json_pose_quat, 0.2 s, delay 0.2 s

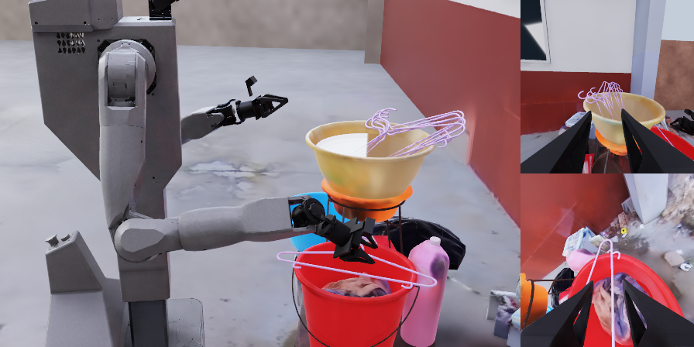R 617 -466 378, 82 -1 -57, -39 -74 -55, 44. L 474 95 653, 89 -37 28, -39 -92 2, 45. Camera 162 -1767 1090, 12 93 -34, 99 -13 0
{"right": {"position": [0.617, -0.466, 0.378], "rotation": [0.166, -0.825, 0.324, -0.432], "gripper": 0.044}, "left": {"position": [0.474, 0.095, 0.653], "rotation": [0.165, 0.591, -0.111, 0.782], "gripper": 0.045}}

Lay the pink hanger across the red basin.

{"done": true}
